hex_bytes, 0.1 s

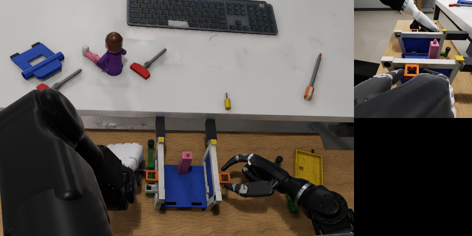R 214 739 381, -94 34 -7, -7 0 100, 31, tips -22 90 167, -23 141 175, -27 102 120, -46 104 116, -64 103 111. L 31 817 422, 30 95 7, -9 -5 100, 17, tips -5 95 163, -4 135 174, 7 99 121, 26 105 118, 44 109 116. Camera 713, 12 81 58, 99 -14 0

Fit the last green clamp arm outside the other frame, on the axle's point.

7F57FF7D97FA7F8801993800800800800800800800800800800800800800800800800800800800800800FFF800800800800800800800800800800800800800800800
